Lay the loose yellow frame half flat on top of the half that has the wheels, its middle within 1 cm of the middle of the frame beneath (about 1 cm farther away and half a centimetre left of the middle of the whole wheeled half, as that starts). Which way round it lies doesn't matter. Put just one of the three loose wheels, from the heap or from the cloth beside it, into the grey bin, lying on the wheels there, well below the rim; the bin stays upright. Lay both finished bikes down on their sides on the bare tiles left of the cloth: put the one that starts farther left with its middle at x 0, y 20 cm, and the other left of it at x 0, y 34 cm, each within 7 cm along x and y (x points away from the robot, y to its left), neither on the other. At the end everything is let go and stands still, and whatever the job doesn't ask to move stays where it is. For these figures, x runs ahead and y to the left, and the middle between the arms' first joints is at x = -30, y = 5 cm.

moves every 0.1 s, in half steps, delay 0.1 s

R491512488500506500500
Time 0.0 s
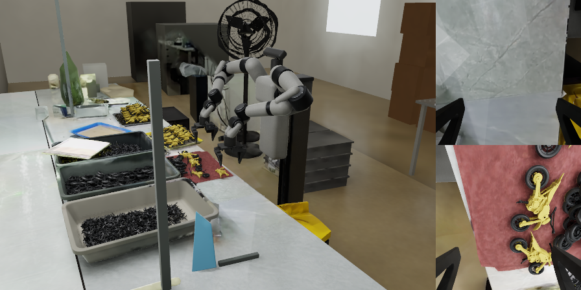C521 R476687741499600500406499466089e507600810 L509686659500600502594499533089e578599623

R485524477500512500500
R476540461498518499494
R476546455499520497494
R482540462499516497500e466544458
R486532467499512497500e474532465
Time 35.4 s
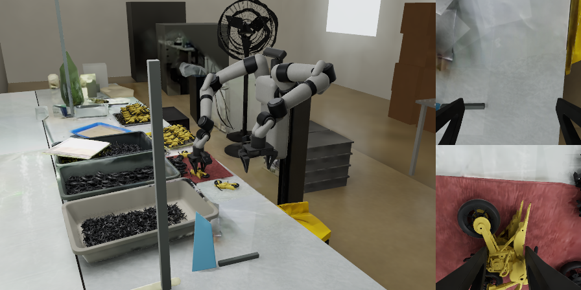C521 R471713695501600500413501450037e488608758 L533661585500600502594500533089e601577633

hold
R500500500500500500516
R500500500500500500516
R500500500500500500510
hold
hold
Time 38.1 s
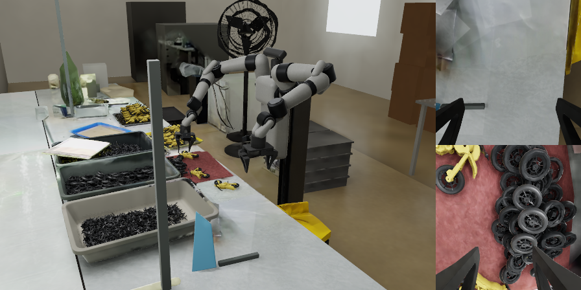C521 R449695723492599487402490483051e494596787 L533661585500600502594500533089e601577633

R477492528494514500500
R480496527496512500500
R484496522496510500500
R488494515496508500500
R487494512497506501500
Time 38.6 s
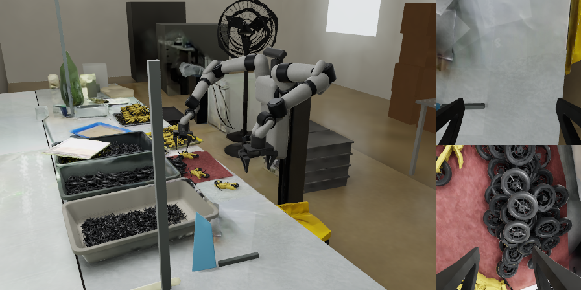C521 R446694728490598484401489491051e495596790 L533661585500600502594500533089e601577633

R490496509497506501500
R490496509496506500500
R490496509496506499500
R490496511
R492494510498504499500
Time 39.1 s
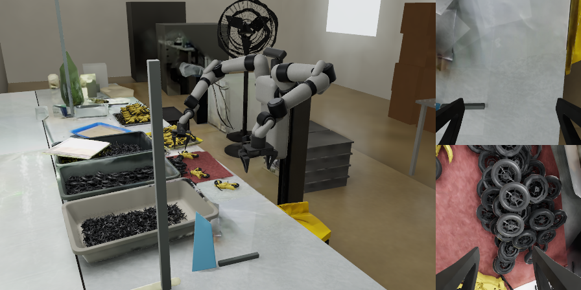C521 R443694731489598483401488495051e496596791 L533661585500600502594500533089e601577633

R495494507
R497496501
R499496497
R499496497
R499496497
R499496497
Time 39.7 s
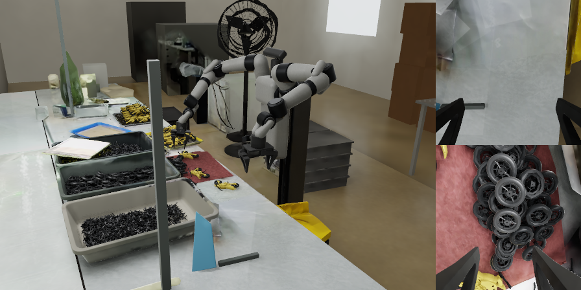C521 R442694732488598483401487496051e496596792 L533661585500600502594500533089e601577633

hold
hold
hold
R499520497
R496540494
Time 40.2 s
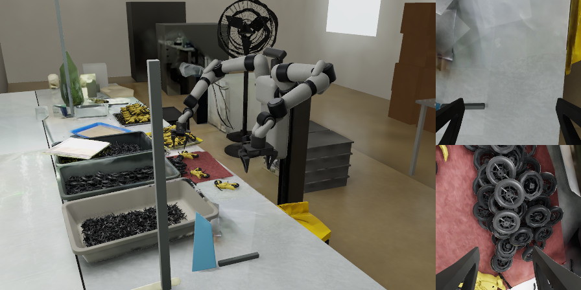C521 R442694732488598482401488496051e496596792 L533661585500600502594500533089e601577633

R496556492501500498500
R498556482
R494544483
R497534486
R497526486
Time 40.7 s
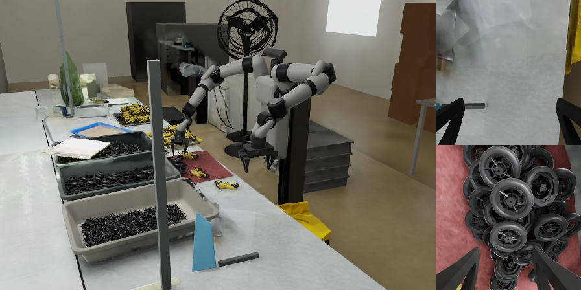C521 R441706731491598483400490498051e493603789 L533661585500600502594500533089e601577633

R494524487
R495514492499498502495
R498506493500498500495
R498500495501498503492
R498500493501498503492
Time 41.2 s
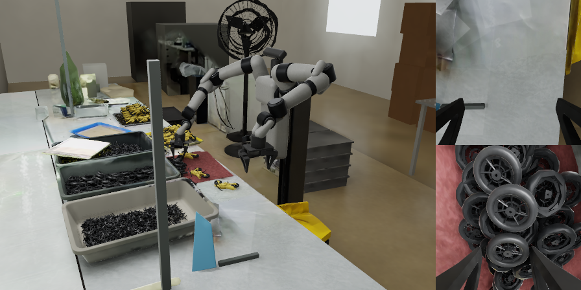C521 R441710730491598482400490498046e492607787 L533661585500600502594500533089e601577633

R500500494502498501492
R500500494502498501492
R501500498500500500492
R500500500500500500492
R500500500500500500495
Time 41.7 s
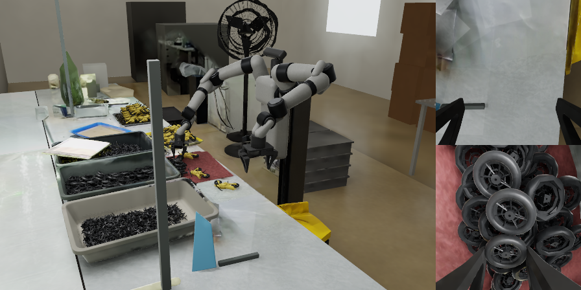C521 R440709729490598482401490497038e492606787 L533661585500600502594500533089e601577633

R500500500500500500506
R502476511
R506454524
R503416514
R498396506
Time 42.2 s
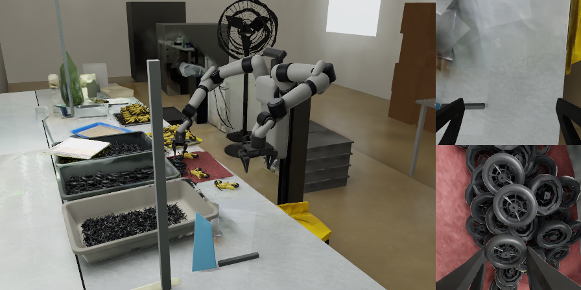C521 R442704730491598482401490496038e493603789 L533661585500600502594500533089e601577633

R499410491
R500438494
R502472501
R503490503
R503496503
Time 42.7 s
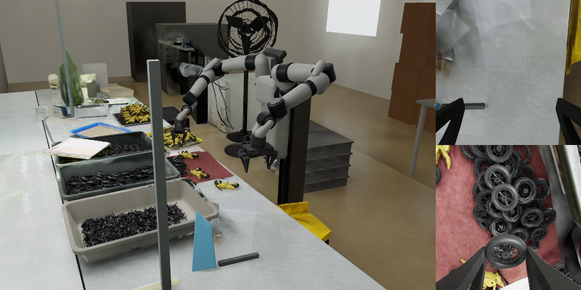C521 R441689729490598483401489497038e496594791 L533661585500600502594500533089e601577633

R503496503
R503496503
R503496503
R501496503
hold
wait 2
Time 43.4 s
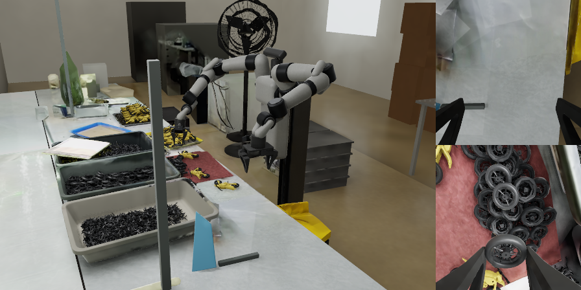C521 R441689730490598482401490497038e496593790 L533661585500600502594500533089e601577633

hold
R496498488504492501500
R489496477506486502500
R477492458509476505500
R472492447512470507500
R471490438512466507500
R475492435513464505500
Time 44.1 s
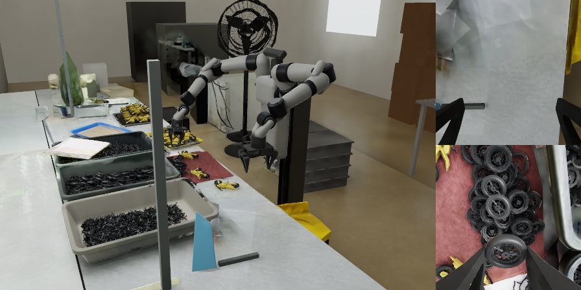C521 R438687723491599488403489480038e493593783 L533661585500600502594500533089e601577633

R471494438513466505500
R472494437513466505500
R470496431508480503500
R469498427501492503500
R470500425
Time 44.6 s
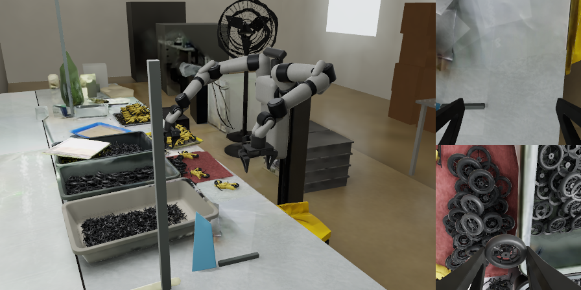C521 R430685708489599496410489458038e490595768 L533661585500600502594500533089e601577633

R477510428
R476512427
R476510425
R480522427
R481536429
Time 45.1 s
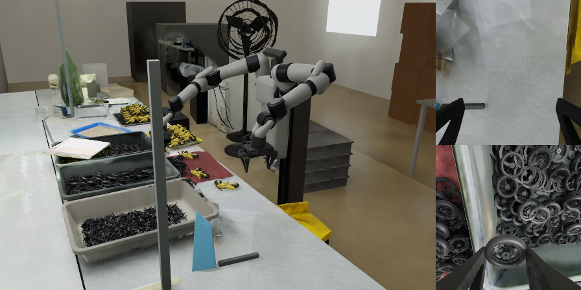C521 R421684692488599495410487458038e489601751 L533661585500600502594500533089e601577633

R491536448
R504552465
R503560475
R507552488
R514548490
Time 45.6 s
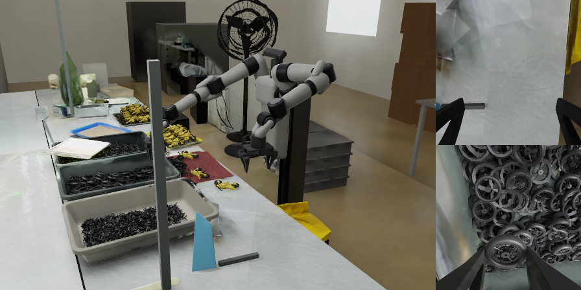C521 R416692683488599495410487458038e492609734 L533661585500600502594500533089e601577633

R508542490
R508544496
R511544500
R511530493
R510520491
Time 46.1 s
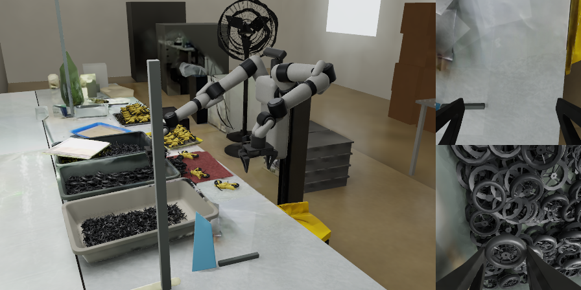C521 R416701683488599496410487458038e491616733 L533661585500600502594500533089e601577633

R507518492
R507520492
R509522493
R511522493
R509520493
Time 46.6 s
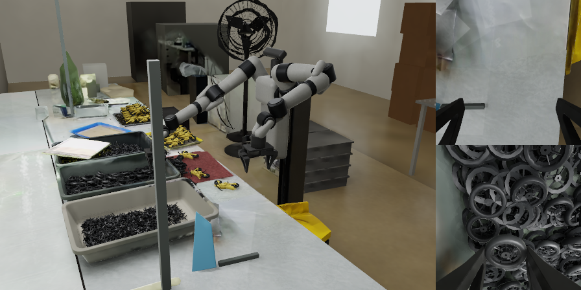C521 R416704683488599496410487458038e491619734 L533661585500600502594500533089e601577633

R507514492
R510510491499498497514
R510508491499498497512
R507506492500498500507
R507506492
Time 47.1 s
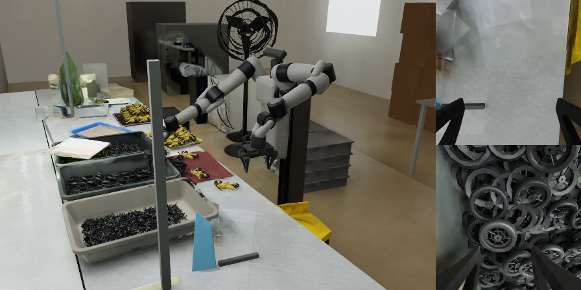C521 R416705683489599495410488458049e491621734 L533661585500600502594500533089e601577633

R507506494
R506506496
R503504499
hold
hold
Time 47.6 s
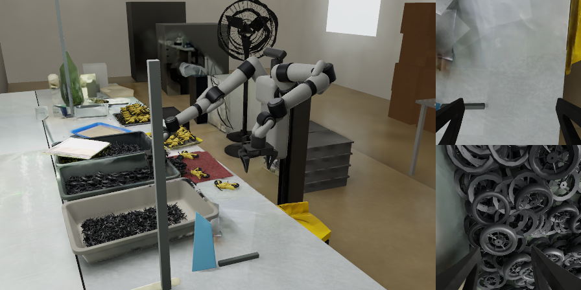C521 R417705682489599495410488457049e491621734 L533661585500600502594500533089e601577633

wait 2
R499478502
R499454502
R487406506
R478378513
R489398536501494503506
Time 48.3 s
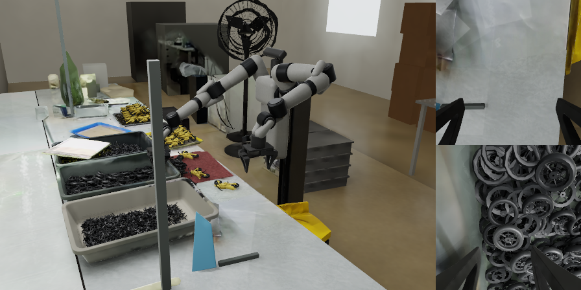C521 R421697680492600495411490456049e491613735 L533661585500600502594500533089e601577633

R507430556502484501506e475450602
R509462563504488500500e481466591
R511484574505490498509
R524492575506484496509
R529492572504480495505
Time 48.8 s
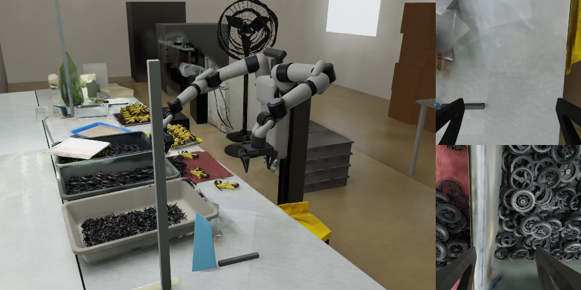C521 R425686692493600496417492444060e488602752 L533661585500600502594500533089e601577633

R513490547503490499500
R513490547502490501508
R525494554501482498508
R533496566502478494505
R510492553503490499500
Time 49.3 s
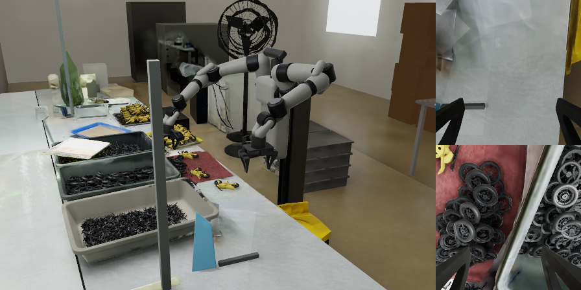C521 R433686705498600498427497431069e489597766 L533661585500600502594500533089e601577633

R513494547503490499508
R529498549503480497508
R536504564503476497505
R511498551502488501500
R511498547
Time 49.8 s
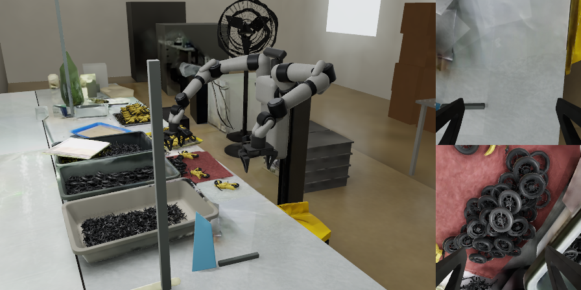C521 R439688718501600500437501422077e492593777 L533661585500600502594500533089e601577633

R524504551
R534512564502496501500
R514506548
R515504542
R523510547
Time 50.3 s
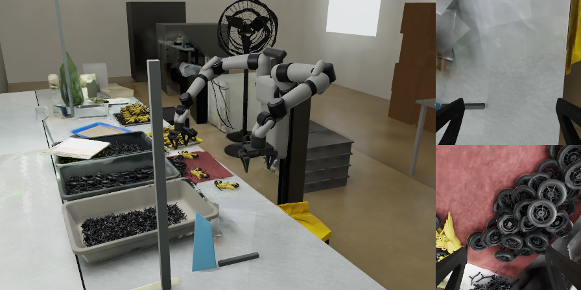C521 R445691730501600501439501421077e495590785 L533661585500600502594500533089e601577633

R533518566
R516510549
R515506540
R523512542
R533520561e525500543
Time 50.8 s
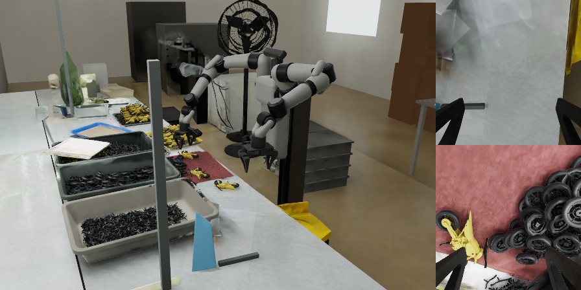C521 R451695741500600500439501421077e499589791 L533661585500600502594500533089e601577633

R520512546e518502532
R517512534
R519512530
R525514537
R519512535
